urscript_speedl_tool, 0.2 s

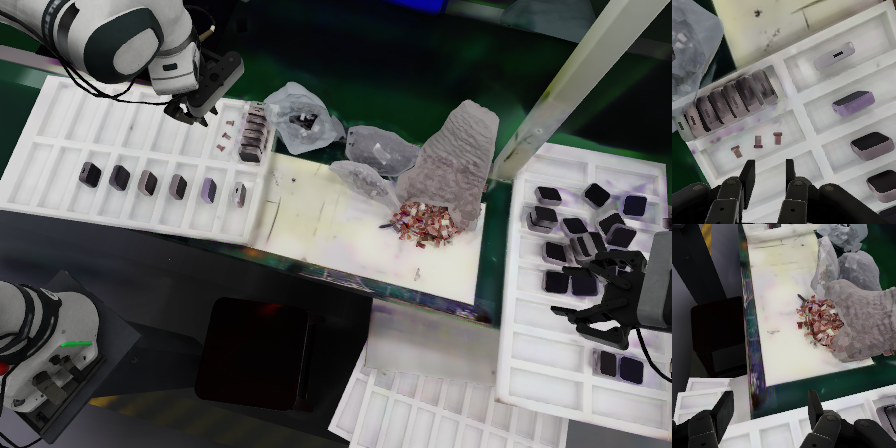R 357 649 120, -58 77 27, 43 0 90, 66. L -258 706 483, 0 100 0, -56 0 -83, 30. Camera 853, 0 94 34, 100 0 0

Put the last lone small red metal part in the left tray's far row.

speedl(in_tool([0.000, 0.000, 0.000, 0.00, 0.00, 0.00]), a=5) # right
rq_move(65) # right
speedl(in_tool([-0.001, -0.003, -0.002, 0.00, 0.00, 0.00]), a=5) # left
rq_move(169) # left
